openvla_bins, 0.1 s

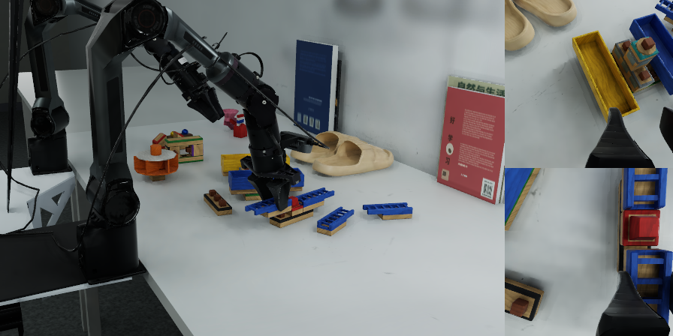R 46 64 1111, 18 87 45, 67 23 -71, 31. L -84 -126 1358, 63 77 4, -23 24 -94, 38. Camera 451, 1 -95 -30

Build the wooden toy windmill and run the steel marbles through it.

128 128 128 128 128 128 0 128 128 128 128 128 128 97
